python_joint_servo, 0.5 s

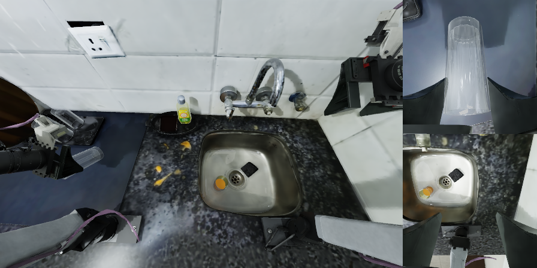R joints -11 87 110 -88 -4 -10, 274 -355 297, 43 0 -90, 0 -100 0, 87. L joints 52 79 53 -57 29 65, 186 458 89, 45 -21 -87, -29 -95 8, 61. Camera 53 2 543, 51 1 -86, 1 -100 0
right.servo_j([-0.191, 1.514, 1.928, -1.544, -0.075, -0.168])
right.gripper.move(0.087)
left.servo_j([0.903, 1.370, 0.931, -1.001, 0.503, 1.139])
left.gripper.move(0.061)

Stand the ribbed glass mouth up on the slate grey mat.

left.servo_j([0.660, 1.510, 1.162, -1.178, 0.124, 1.141])
left.gripper.move(0.021)
